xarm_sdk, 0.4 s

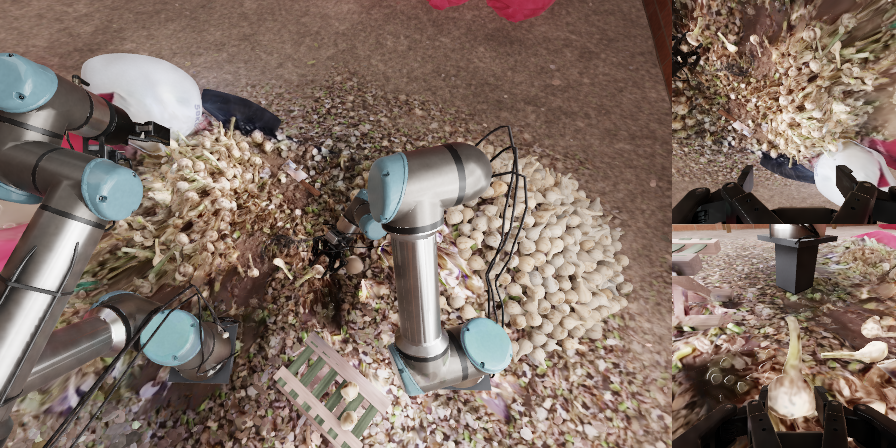R 288 50 55, -56 52 -64, 68 74 1, 52. L 377 412 579, 50 1 -87, -1 100 0, 87. Camera -142 -22 1130, 50 1 -87, 2 -100 0
right.set_servo_cartesian([287.5, 49.7, 55.3, 179.2, -49.8, 137.9])
right.set_gripper_position(501)
left.set_servo_cartesian([377.2, 411.9, 579.0, 179.9, 29.8, -179.2])
left.set_gripper_position(848)

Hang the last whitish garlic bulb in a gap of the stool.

right.set_servo_cartesian([286.2, 50.1, 55.1, 180.0, -50.0, 137.3])
right.set_gripper_position(117)
